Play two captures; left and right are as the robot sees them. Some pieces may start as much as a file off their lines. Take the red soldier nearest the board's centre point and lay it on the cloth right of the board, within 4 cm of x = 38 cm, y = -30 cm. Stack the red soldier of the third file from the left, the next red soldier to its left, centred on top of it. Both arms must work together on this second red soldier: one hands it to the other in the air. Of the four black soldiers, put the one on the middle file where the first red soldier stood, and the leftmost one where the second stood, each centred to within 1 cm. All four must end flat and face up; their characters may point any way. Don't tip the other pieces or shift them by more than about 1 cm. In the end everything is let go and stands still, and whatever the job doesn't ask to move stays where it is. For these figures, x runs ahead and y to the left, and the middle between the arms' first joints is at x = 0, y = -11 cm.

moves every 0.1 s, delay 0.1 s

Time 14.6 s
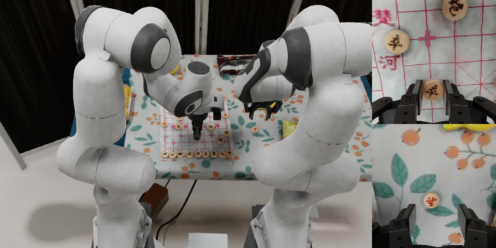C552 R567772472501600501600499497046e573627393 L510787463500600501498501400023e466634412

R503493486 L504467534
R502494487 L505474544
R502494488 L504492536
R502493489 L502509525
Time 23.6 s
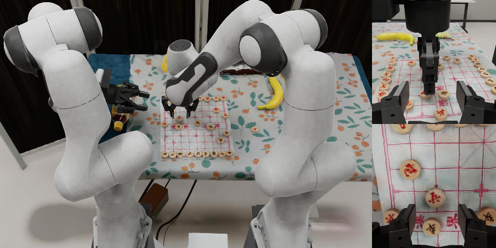C552 R495782481498600499600502503046e556641421 L465761481597524496495500400052e425644424

R496504510 L500496500
R496505509 L501498499
R497506508 L502500498
R498506505 L503501497
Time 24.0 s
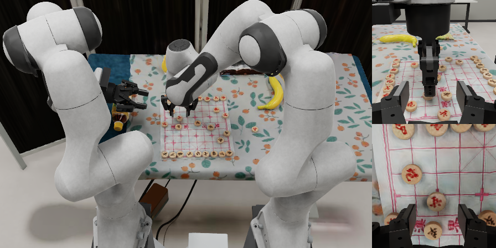C552 R494782482499600501600501502046e556642422 L465760481597524497497501400052e425643424

R500505503 L502501498
R501502501 L502501498
L500501500
R502497499
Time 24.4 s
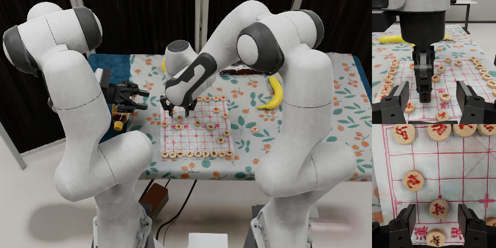C552 R493784484499600500600501502046e555643424 L465760481597524497497501400052e425643424

R502497499
R502497499
R501497499
R501497499
R501497499
R501497499
R501497499
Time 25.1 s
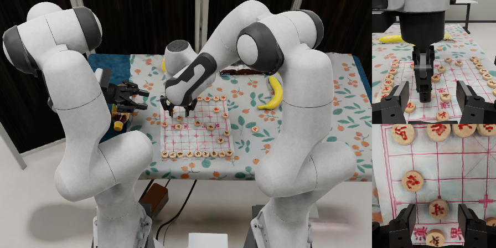C552 R494784484499600500600501502046e555643424 L465760481597524497497501400052e425643423

R501497499
R501497499
R501498498
R501499498
R501500498
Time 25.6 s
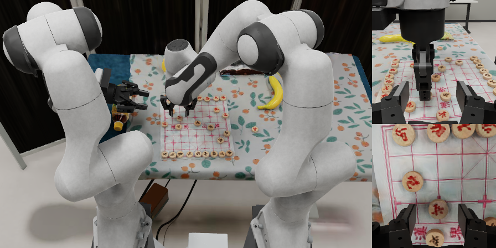C552 R494783484499600500600501502046e555643424 L465760481597524497497501400052e425643423

R501500498
R501500498
R501503498
R501506498
R501508499
R501509500
R500509501
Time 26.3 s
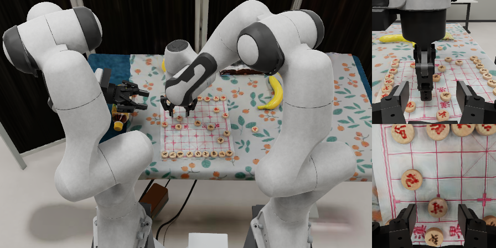C552 R494784483500600500600500502046e555643423 L465760481597524497497501400052e425643423

R499508501
R499508502
R499508502
R499509502
R499509502
R498509502
R498509503
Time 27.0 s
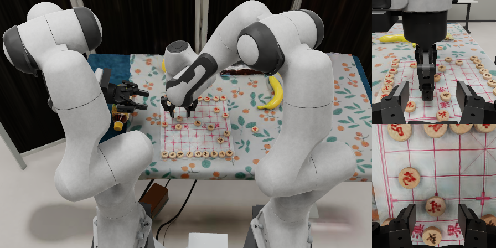C552 R494784483500600500600500502046e555643423 L465760481597524497497501400052e425643423

R497509503
R497509503
R497509503
R497509502
R498507501
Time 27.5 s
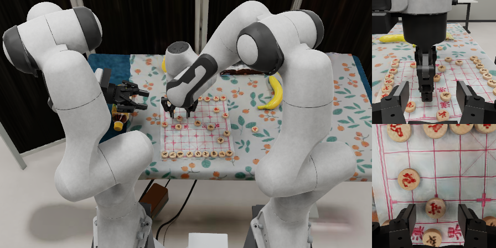C552 R494785483500600500600500502046e555644424 L465760481597524497497501400052e425643423

R498504501
R498501501
R498499502
R498498502500499500488
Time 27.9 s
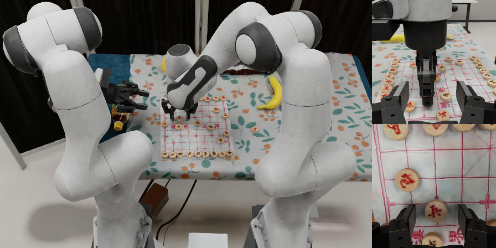C552 R494787483499600500600501502046e555645425 L465760481597524497497501400052e425643423

R499499503500500500488
R500499502500500499489
hold
R501500500499500499466
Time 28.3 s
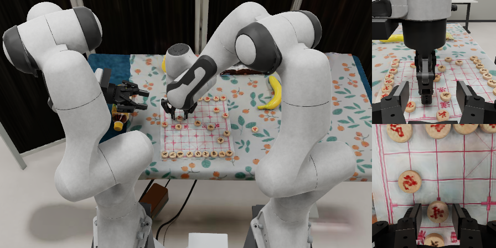C552 R494787483499600500600501502034e554645425 L465760481597524497497501400052e425643423

R501501499499500499466
R501501499499500499468
R501501499499500500478
R501501499499500500478
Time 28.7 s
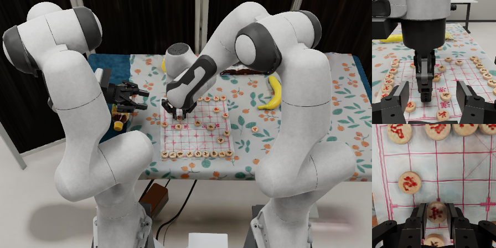C552 R494787484499600500600501502022e554645425 L465760481597524497497501400052e425643423

R500501499499500500478
hold
hold
hold
hold
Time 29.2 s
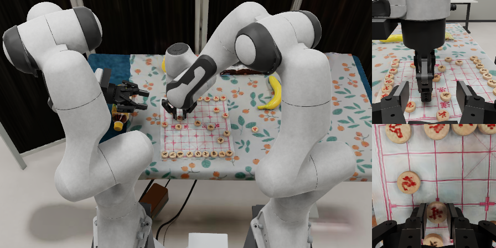C552 R494787484500600500600500502022e554645425 L465760481597524497497501400052e425643423

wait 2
R499496499
R499491499
R500477499
R500464499
R508448496500501501490 L510500499
R517435492501502501490 L519500499
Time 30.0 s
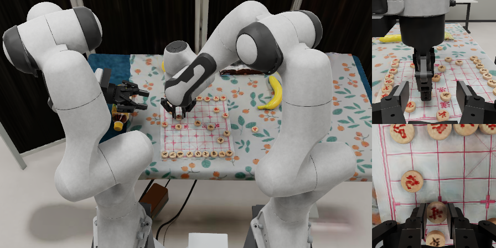C552 R493784484500600499600500501022e555644424 L465760481597524497497501400052e425643423

R525436488 L541500498
R532443482502502500490 L560500497
R531459479 L566499495
R527472479 L563498493
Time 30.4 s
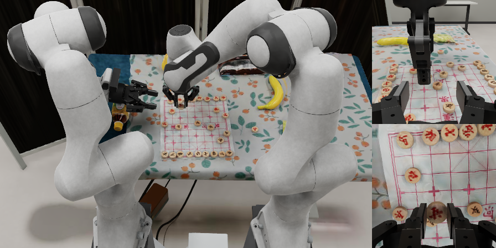C552 R496770484499600498600501499022e559637416 L473761482597523497496501400052e427643424

R519483482 L544496493
R513489486 L527495494
R509492489 L510494495
R507492490 L501494497501497501500
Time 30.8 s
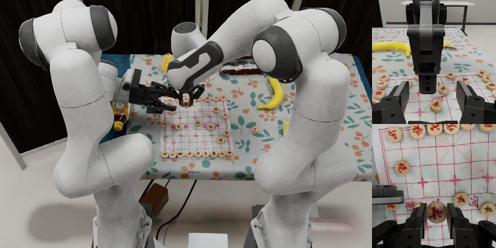C552 R500765481500600499600500498022e561633409 L491762481597523494494499400052e433642426

R507492493 L498494497501497501500
R505492495 L498495498
R503493498 L498495498
R500496500 L498495498
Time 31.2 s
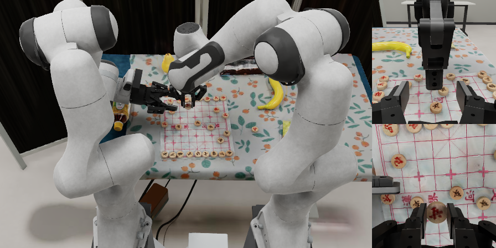C552 R502764479500600499600500499022e562632406 L492761480597523495495499400052e434642425

L498495497
R498502502 L498496497
R498504502 L498497498
R498504502
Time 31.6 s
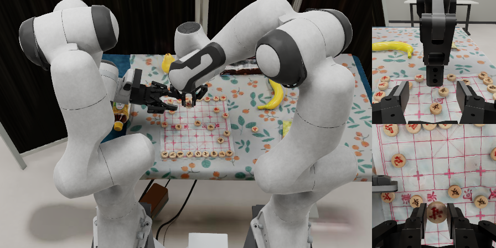C552 R503762479500600500600500499022e562631404 L492760480597524497497500400052e435640424

R498504502
R498503502 L500502501
R498503502 L500502501
R498503502 L501502501
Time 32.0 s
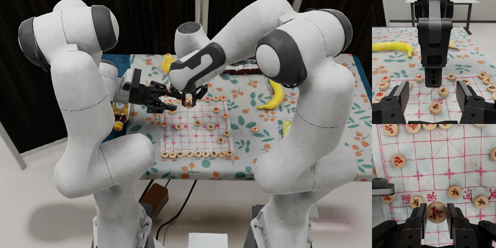C552 R503762479500600500600500499022e562631404 L491760479597525497497500400052e435640423

R498503502 L501502501
R498503502 L501502501
R498502502 L501502501
R498500502 L501502501
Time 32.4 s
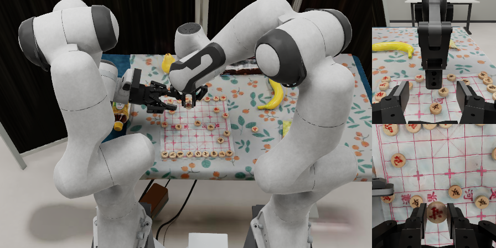C552 R503763479499600500600501499022e562631405 L491760479597524497497500400052e435640423

R498499502 L501502501
R498498502 L501502501
R499499502 L501502501
L500502501
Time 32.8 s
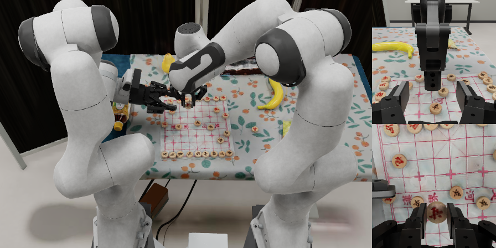C552 R502763479499600500600501499022e562632405 L491760479597524497497500400052e435640423

L500501502
L500500502
L500500503
L500499503
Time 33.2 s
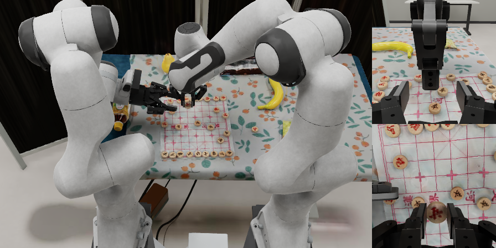C552 R502763479499600500600501499022e562632406 L491760479597524497497500400052e435640423

L500500502
hold
hold
hold
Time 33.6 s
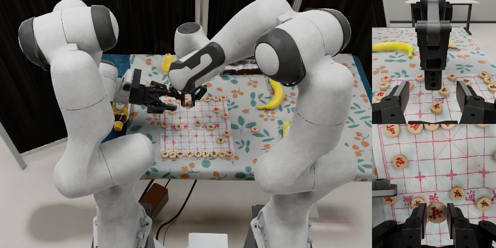C552 R502763479499600500600501499022e562632406 L491760480597524497497500400052e435640424

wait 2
L504500500
L507501499
L516503499
L523505498
L526506497
L525507496
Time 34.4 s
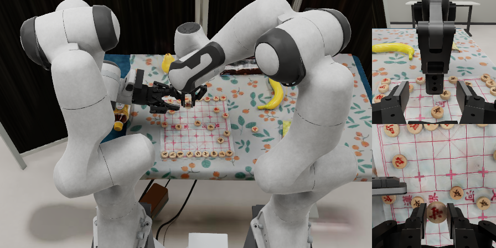C552 R502763479499600499600501499022e562632406 L494761480597523498497500400052e435641424

L519506496
L512505496
L506503497
L503502497
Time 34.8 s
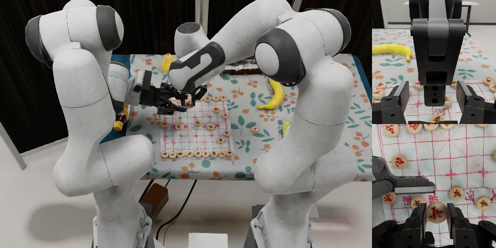C552 R502763479499600499600501499022e562632406 L500762480597523497497500400052e437642426

L503502497
L503502497
L503502497
L504502497
L504502497
L504502496
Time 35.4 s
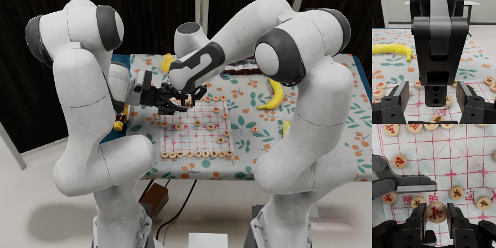C552 R502763479499600499600501499022e562632406 L501762480597523497497500400052e437642426

L503501496
L502500497
hold
hold
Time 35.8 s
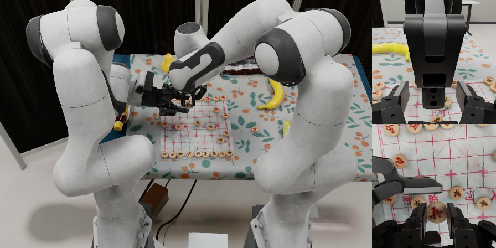C552 R502763479499600499600501499022e562632406 L502763479597524497497500400052e438642426

L501500499500500500484
L501500499500500500484
L501500499500500500486
hold
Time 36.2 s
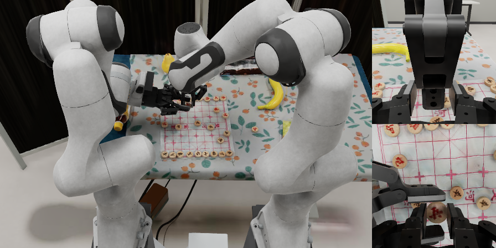C552 R502763479499600499600501499022e562632406 L502763479597524497497500400037e438642426

L500500499500500500464
L500500500500500500464
L500500500500500500467
L500500500500500501478
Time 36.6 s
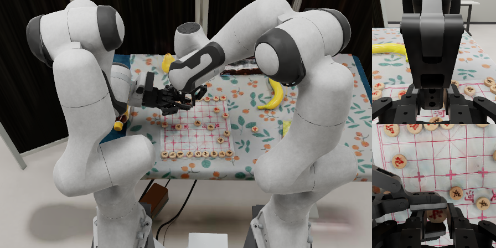C552 R502763479499600500600501499022e562632406 L502763479597523497497500400023e438642426

L499500500500500501478
L500500500500500501478
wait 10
R499499499500501500516
R499499499500501500516
R499499499500501500516
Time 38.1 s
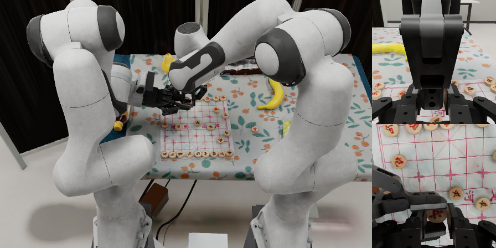C552 R502764479499600500600501499022e562632406 L503763479597524497497500400023e438641426

R499499499500501500509 L500498499
R500498500 L500495499
R501497500 L500495499
R501493500 L500495500
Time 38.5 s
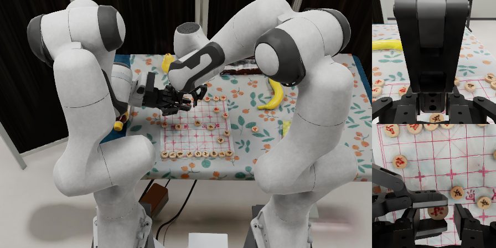C552 R502763479499600500600501498038e562632406 L502764479597526497497500400023e438641426

R502490499 L500495500
R502486499 L500495499
R501482499 L499497499
R501479499 L498499499
R500478498 L498500499
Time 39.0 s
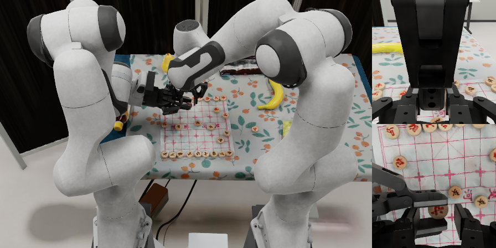C552 R502761480501600500600499498038e562631404 L503763479597525497497501400023e438641426

R500467498 L498501499
R499456498 L498501499
R514447494 L498501499
R529442488499498502500
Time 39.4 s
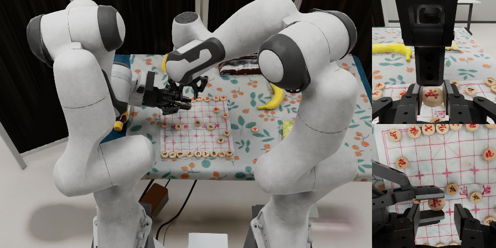C552 R502754480501600501600499496038e562629400 L503763479597524498497500400023e438641426

R554458480499498502500 L508502499
R573475474 L517503498
R587492467 L541506495
R592502463 L564509493
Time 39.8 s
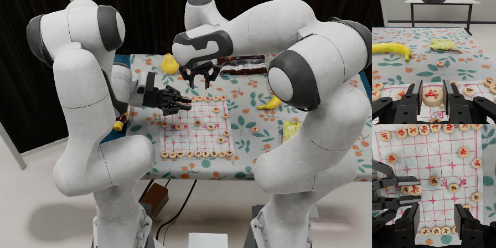C552 R515739478502600500600498497038e566626383 L504763479597524497497499400023e439641426

R590505461 L583514490501501502490
R587503462500499503500 L593518487502501503490
R580501464501499504500 L596521487503501503490
R574500466501498504500 L594523488503501502490
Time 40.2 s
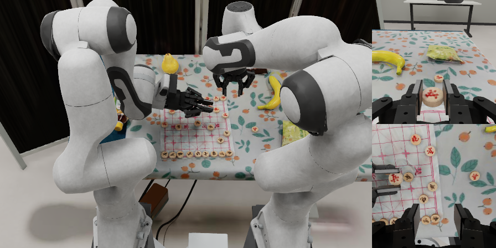C552 R542739470503600499600497496038e571626367 L526763475597524497497498400023e446641427

R562500470501498504500 L589524492502501502490
R552500474501498503500 L585525497
R537501480501498502500 L574529501
R526501485501497501500 L565534502
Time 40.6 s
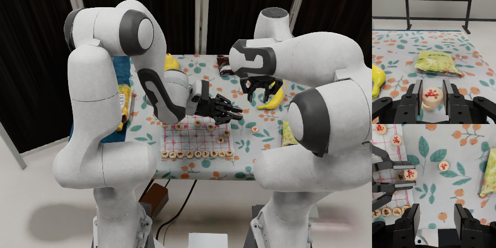C552 R561739463500600499600500495038e573628356 L551766470596527495496498400023e456644431

R516502489501497500500 L545541505502499501490
R510502492501496500500 L528546507
R507502493501496500500 L516541509502498501490
R507502494501497500500 L509535510502498500490
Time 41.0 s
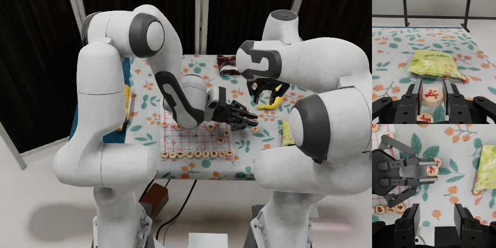C552 R564739461499600499600501495038e574628352 L563773468596528495495498400023e462651438

R507502495501497500500 L507526509503498501490
R507502495501497500500 L507519508503499501490
R506501495 L508514506503499501490
R505500497 L508512506503499501490
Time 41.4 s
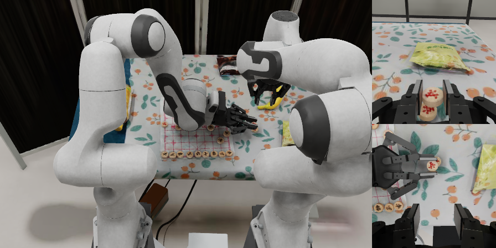C552 R565739460499600499600501496038e574629352 L563778469596527495496498400023e462656441

R502500499 L508512505503499501490
L508512504503499501490
L507511503
R499501502 L505509502
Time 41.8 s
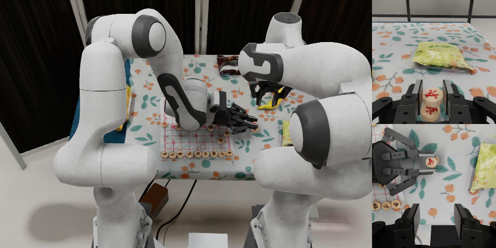C552 R566739459499600500600501498038e574629350 L564779470596528497497500400023e462656442

R499501502 L503506502
L500503502
L499500502
L498498501
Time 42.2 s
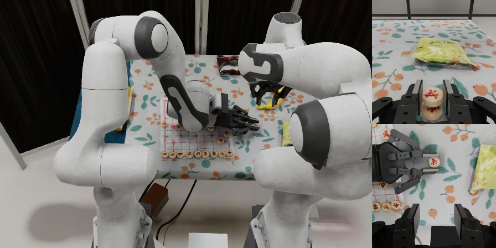C552 R566739459499600501600501498038e574629350 L566782470596528497497500400023e463659443

L499497500
L499496499
L499496499
L499496499
L499496499
L499496499
L499497499
L499497499
L499497499
L499497499
L499498498
L499498498
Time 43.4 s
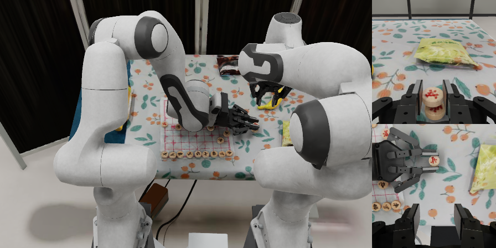C552 R566739459499600500600501498038e574629350 L566781471596528497497501400023e463659443

L499499497
L499499497
L499499498
hold
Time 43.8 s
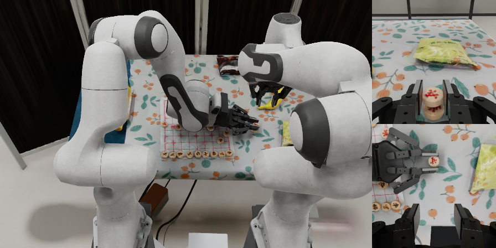C552 R566740459499600500600501498038e574629350 L565781471596528497497501400023e463658443

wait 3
L501502501
L501504501
L502506501
L502507501
L502508501
L502508501
L502508501
L502509501
L502509501
L502509501
L502509501
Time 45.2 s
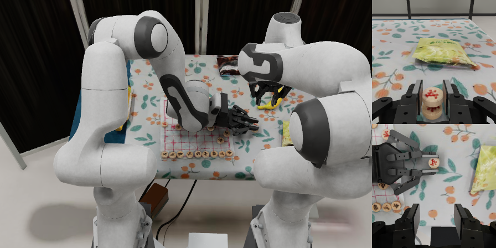C552 R566739460499600501600501498038e574629350 L565781470596528497497501400023e463658443

L502507503
L502505504
L502503504
L501502502
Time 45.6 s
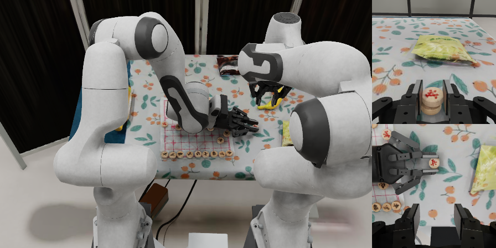C552 R566739460499600500600501498038e574629350 L565783470596528497497499400023e463660444

hold
L501501498
L500501498
L500501498
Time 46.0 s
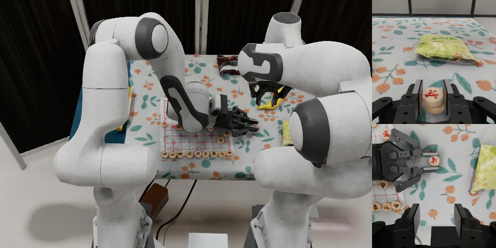C552 R566739460499600500600501498038e574629350 L566784471596528498498500400023e463661445

L500501498
hold
L500501498
L499501499500500500528
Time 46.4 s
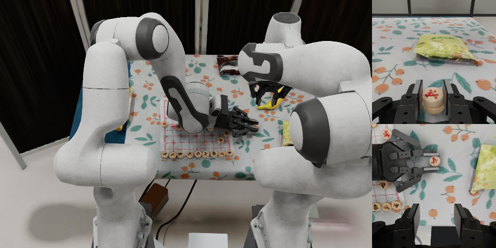C552 R566739460499600500600501498038e574629350 L566784471596528497497501400023e464661445

L499501499500500500528
L499501499500500500528
L499501499500500500518
L500500499500500500506
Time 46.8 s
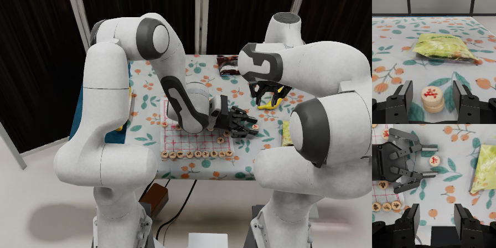C552 R566739460499600500600501498038e574629350 L566784471596528497497501400047e464661445

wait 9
L498490500
L495481500
L484459500500500505500
L471439500500500511500
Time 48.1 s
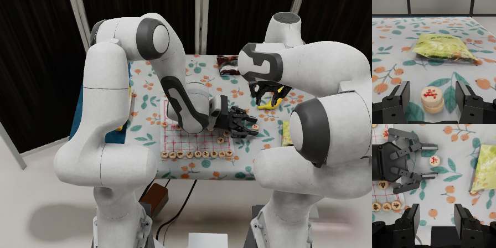C552 R566739460499600500600501498038e574629350 L566784471596528497497501400050e464659443

L444439499499500523500
L419447497500500534500
L399465495501500545500
L390478494502499551500
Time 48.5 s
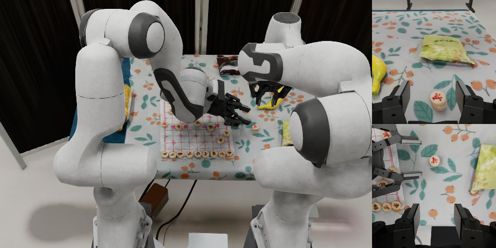C552 R566739460499600500600501498038e574629350 L554771473589545496496500400050e462644429

L389488494502498554500
L399493495502498550500
L423495497503497539500
L431498498503497534500
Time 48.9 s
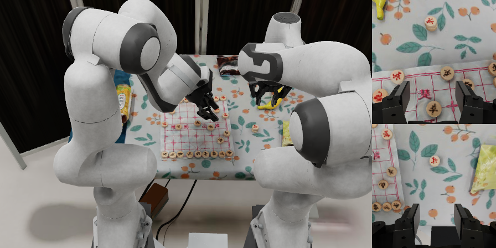C552 R566739460499600500600501498038e574629350 L525768473555583495494499400050e461631407

L447499499503497526500
L435501501504497531500
L436512503504497533500
L435522503505497535500
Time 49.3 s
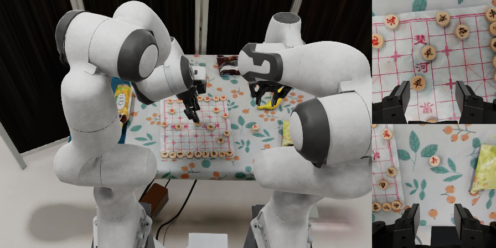C552 R566739460499600500600501498038e574629350 L508770472528596495493497400050e461628400

L451530503505497527500
L467536504505497518500e496510533
L484535504504497509500
L496530505502498502500
